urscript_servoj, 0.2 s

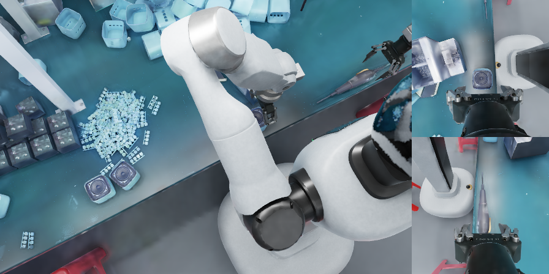R joints -127 -2 49 93 18 15 -51, 262 -429 59, -1 43 -90, 100 2 0, 75. L joints 128 88 -68 -116 -106 36 1, 291 14 147, 0 0 -100, -100 6 0, 93. Camera 17 353 1317, 23 -12 -97, -46 -89 1
servoj([-2.2211, -0.0300, 0.8621, 1.6227, 0.3098, 0.2613, -0.8827]) # right
rq_move(67) # right
servoj([2.2300, 1.5342, -1.1864, -2.0173, -1.8416, 0.6277, 0.0220]) # left
rq_move(23) # left

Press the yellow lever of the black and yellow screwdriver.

servoj([-2.2900, -0.1114, 0.8335, 1.6126, 0.3485, 0.2728, -0.7850]) # right
rq_move(69) # right
rq_move(22) # left
